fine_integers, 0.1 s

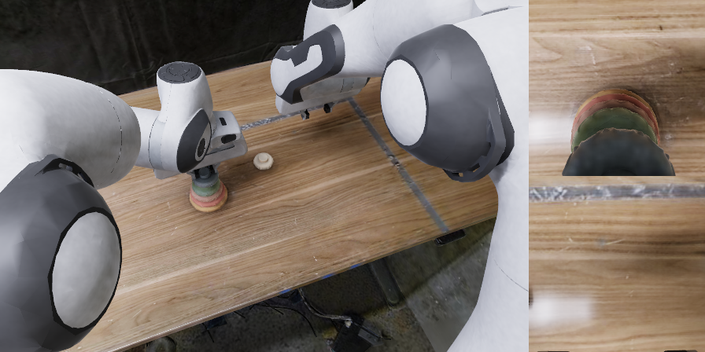R 624 -335 155, 2 -4 -100, -2 -100 4, 45. L 572 -38 121, 2 -1 -100, 0 -100 1, 26. Camera 71 6 796, 54 -20 -82, -35 -94 0
62378,-33514,15529,31058,-327,263,4521,57244,-3760,12148,31302,28,329,2625

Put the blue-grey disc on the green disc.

62026,-33142,15927,31331,-57,13,4530,57757,-3801,11819,31402,-42,53,1577
